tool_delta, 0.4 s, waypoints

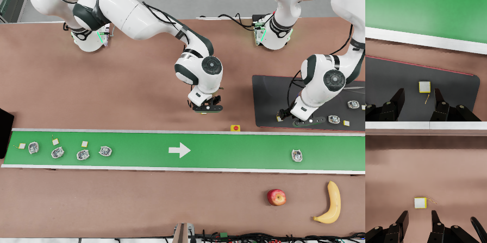R 90 979 426, 0 100 0, -100 0 -1, 40. L 484 976 367, 3 100 2, -99 3 -12, 50. Camera 1055, -1 94 33, 100 2 0

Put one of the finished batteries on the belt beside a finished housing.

R500500500500501499501 L488505512497502500499
